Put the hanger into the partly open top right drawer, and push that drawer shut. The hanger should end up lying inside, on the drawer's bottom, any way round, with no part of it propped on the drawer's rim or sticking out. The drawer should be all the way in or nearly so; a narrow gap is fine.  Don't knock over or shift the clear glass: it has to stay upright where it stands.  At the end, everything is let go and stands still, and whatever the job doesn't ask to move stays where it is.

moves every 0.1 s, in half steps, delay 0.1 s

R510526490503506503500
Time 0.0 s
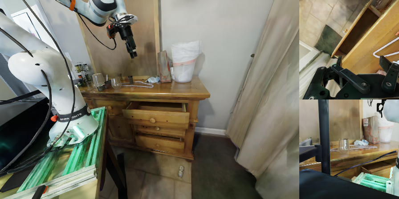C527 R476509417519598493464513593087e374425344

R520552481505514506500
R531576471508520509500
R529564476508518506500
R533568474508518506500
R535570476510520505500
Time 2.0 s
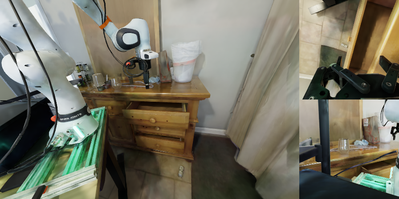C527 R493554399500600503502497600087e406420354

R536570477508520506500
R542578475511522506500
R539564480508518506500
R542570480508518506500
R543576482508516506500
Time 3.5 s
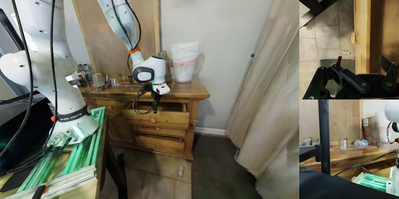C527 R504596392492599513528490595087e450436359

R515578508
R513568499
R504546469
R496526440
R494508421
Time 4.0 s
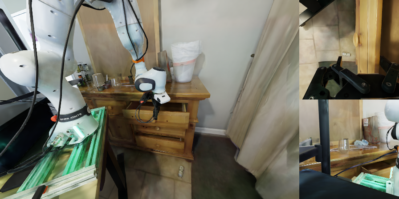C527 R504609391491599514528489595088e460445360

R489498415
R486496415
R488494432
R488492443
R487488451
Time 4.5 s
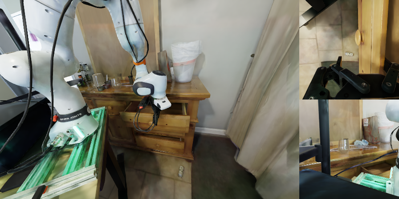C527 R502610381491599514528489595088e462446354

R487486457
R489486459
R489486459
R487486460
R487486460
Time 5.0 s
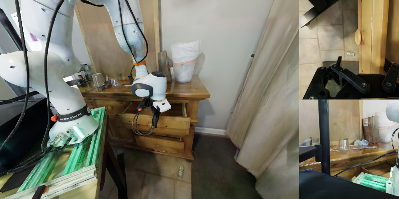C527 R501611377491599515528488595088e462446351

R487486460
R488486464
R491486470
R492486474
R494486479
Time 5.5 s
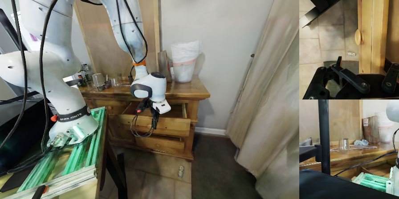C527 R500611374491599515528488595088e462445349

R492486480
R492486480
R494486481
R495486486
R497488494
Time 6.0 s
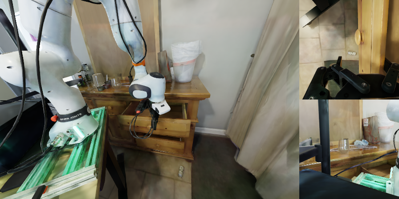C527 R500610371492599515528488595088e461445348

R500492500
R501496504
R503498506
R503500506
R503502506
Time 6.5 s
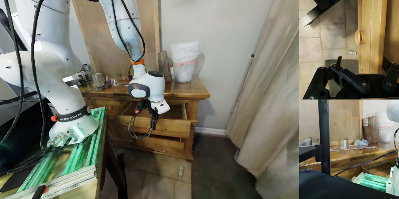C527 R499609370493599514528488595088e460443348

R501502507
R501502507
R503502506
R501504504
R503504503
R503504503
R503504503
R503504503
R503504503
R503504503
R503504503
R501504501
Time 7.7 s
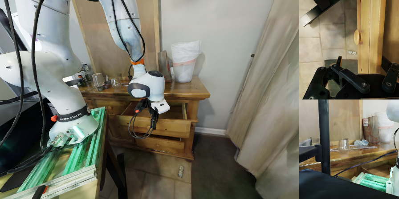C527 R500608371493599514528488595088e460443348

R504488513
R505470523
R500428533
R495388535499502501500
R477360549494504500500
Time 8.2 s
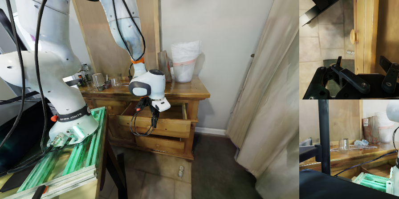C527 R501606374493599515527488596088e457441350

R457348559493508498500
R437348570490508498500
R425356575490510498500
R422368575490510498500
R422380575490510495500
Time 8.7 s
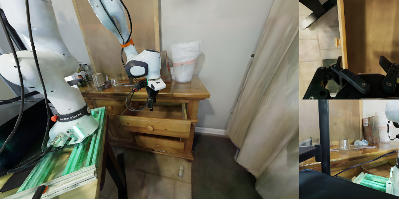C527 R497583390493599513529490595088e437428356

R430406568490510495500
R436426563492510497500
R444444555492508497500
R449460553490508498500
R451468559490508498500
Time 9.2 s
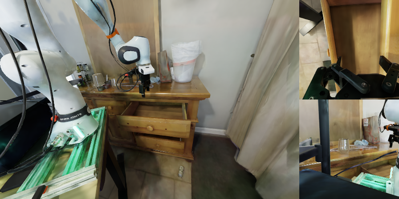C527 R486569407495599511533492594088e418422359

R453474563490506498500
R469480543493506498500
R472480546493506498500
R473482550492506497500
R467480564492506497500
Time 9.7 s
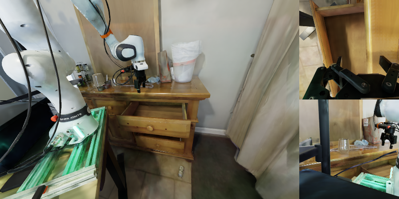C527 R479566419496600508536494593088e414422360

R473484550493504498500
R471486554493504498500
R474488557493506498500
R469490570493506498500
R475494556494506500500
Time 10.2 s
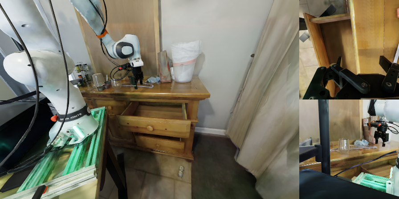C527 R473563431498600506538495593088e413422362

R474496560493506501500
R475496564493506501500
R472494573493506501500
R467496582493506501500
R466500587493506501500
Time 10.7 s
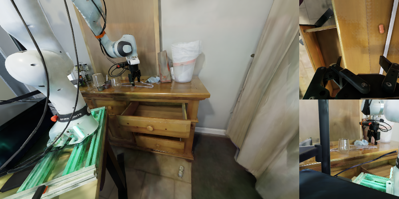C527 R466561444498600504540497592088e416423365

R469504581494506500500
R472512581494506500500
R473516577494504500500
R476520571493504501500
R486518552496504501500
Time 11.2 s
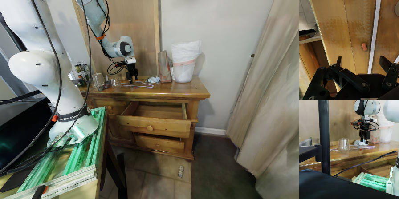C527 R459561460499600503541498591088e422426370

R491516544496504501500
R497514535494504500500
R499512531493504498500
R501510527494504497500
R504510521496504498500
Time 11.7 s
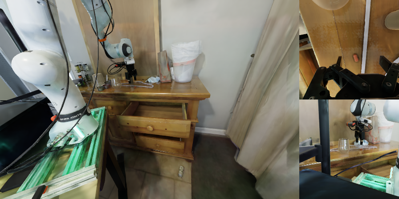C527 R455563468498600502542499591088e428429375

R507510516
R507510513494502497500
R508510512494502497500
R507508513496502496500
R508508509496502496500
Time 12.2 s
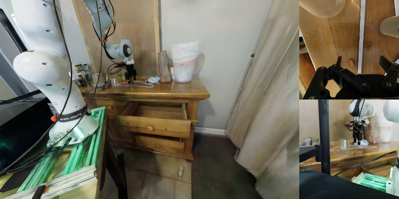C527 R453564473497600502542500591088e430431377

R513506502496502496500
R514506498496502496500
R516504493496502496500
R516504493496504496500
R514502492496502496500
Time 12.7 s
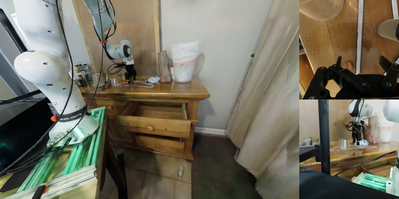C527 R452564474497600502542500591088e431431378

R511502495
R507502496
hold
hold
hold
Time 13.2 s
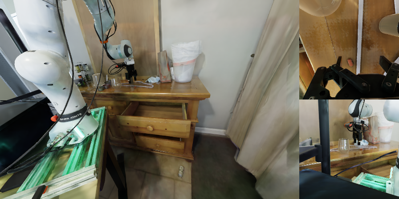C527 R454565473499600500543500590088e431432379

hold
hold
R501510501500500500460
R503520500500500500460
R501522501500500500460
R503526503501502501460
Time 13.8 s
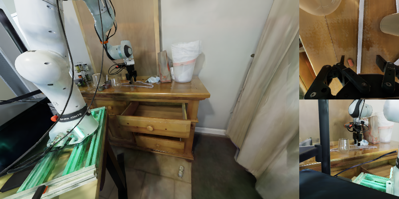C527 R454566473500600499543501590070e432432379

R503524506501502501468
R504522507503500500478
R504518510504500502488
R501516510
R501514510
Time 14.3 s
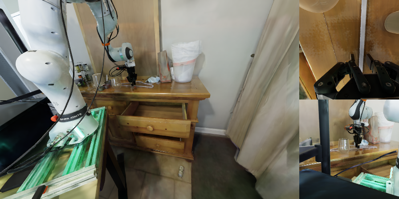C527 R455570472499600497543503590033e434434381

R501514510
R501512510
R498508510
R498506510
R500502508
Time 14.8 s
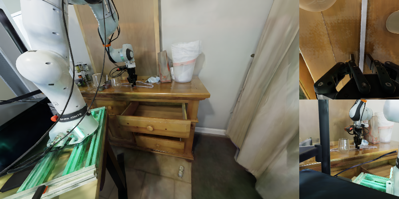C527 R455572472498600497543503590033e435435382

R501502510
R501502510
R500502506
hold
hold
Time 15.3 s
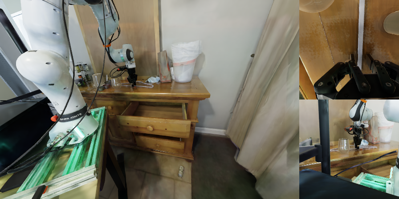C527 R455572473498600499543501590033e435435382

hold
hold
R499500496
R499500496
hold
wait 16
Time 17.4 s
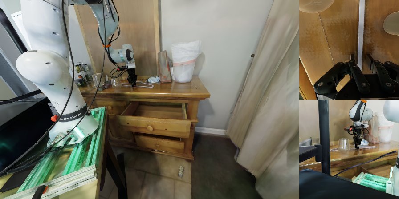C527 R455572473499600500543501590033e435435382

hold
R500498500500500500467
R499498499500502500467
R499498499500502500470
R499498499500500500480
R499498499500500500489
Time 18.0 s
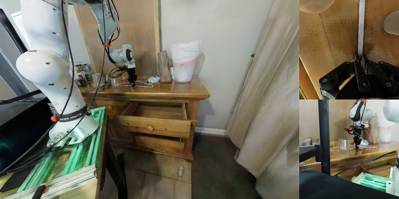C527 R455572473499600500544501590011e435435382

R500498500500500500490
R493488501500516500490
R484478501500532500490
R479452501500540500490
R473426501500544500490
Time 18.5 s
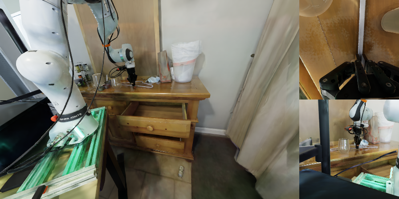C527 R455570473499600500551500586010e433434381

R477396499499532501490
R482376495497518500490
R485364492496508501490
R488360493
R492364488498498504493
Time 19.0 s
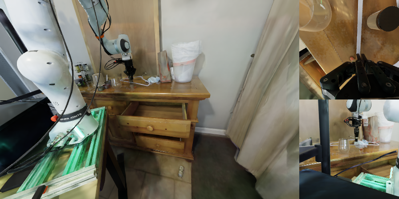C527 R453553474501600501565499576004e423427375

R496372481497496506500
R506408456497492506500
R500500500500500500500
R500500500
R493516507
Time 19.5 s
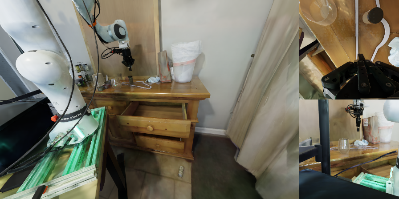C527 R454535470503600501566497575000e411423367

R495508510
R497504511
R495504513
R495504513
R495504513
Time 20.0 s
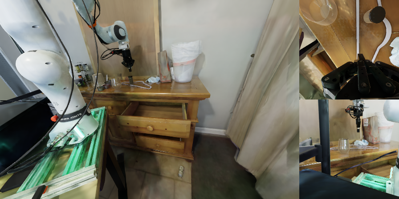C527 R454536470503600500567497575000e412423367

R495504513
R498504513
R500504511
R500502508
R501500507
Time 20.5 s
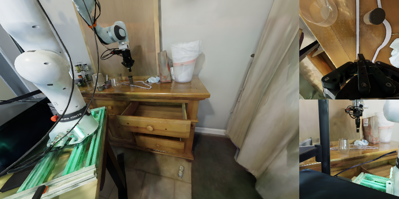C527 R453536471503600501566498575000e412423367

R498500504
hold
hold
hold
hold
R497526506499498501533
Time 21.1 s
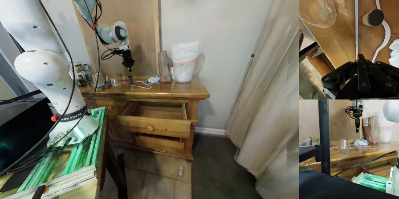C527 R453536472502600501566498575000e414423368

R498556515498496504533
R499574520498496504531
R502592526498494504521
R502596528498496504512
R503590530
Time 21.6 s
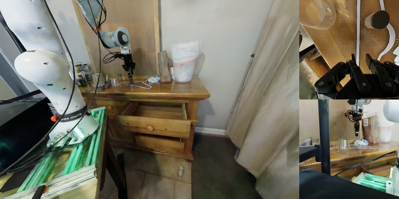C527 R453545473499600501565500576032e419425372

R503566524
R504556519
R507546513
R508542509499498496500
R507540504
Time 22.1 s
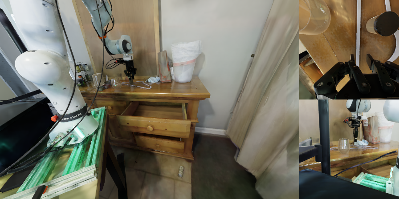C527 R452557476496600500564502577034e428430378

R507536504
R507532504
R507528504
R508528503
R508526503
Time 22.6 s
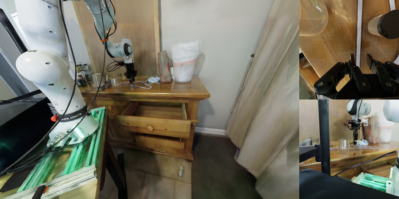C527 R452562477495600500563503577034e431432380

R507524502
R507518502
R507512502
R508508500
R508506500500500494500
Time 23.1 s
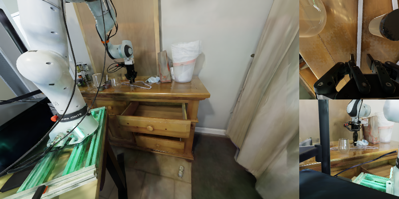C527 R452565477495600500563503577034e432433381

R506506500
R503504500
R501504499
hold
hold
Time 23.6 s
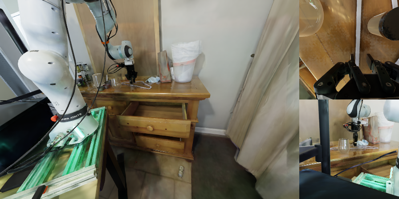C527 R453565477497600500563501577034e432433382

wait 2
R502510496
R503518492500500497500
R505518490
R503520489
R500518489
R500518489
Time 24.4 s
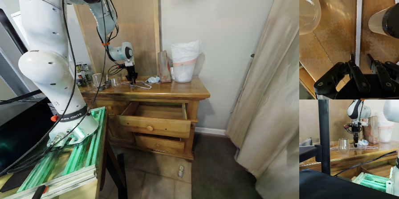C527 R454568477498600500563501577034e433434382

R502514490
R500514492
R499514496
R499512496
R497512497
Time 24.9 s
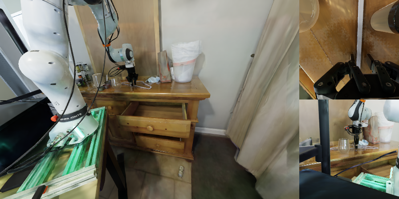C527 R454571476499600500563501577034e434435383

R497508497
R497504497
R499502496
hold
R499500496
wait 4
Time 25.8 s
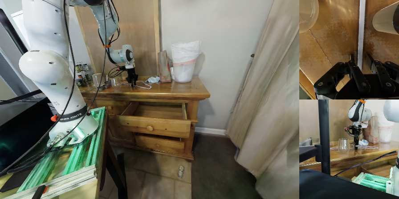C527 R454572475498600500563501577034e434435384

hold
hold
hold
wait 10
R500500500499500499466
R500500500499500499466
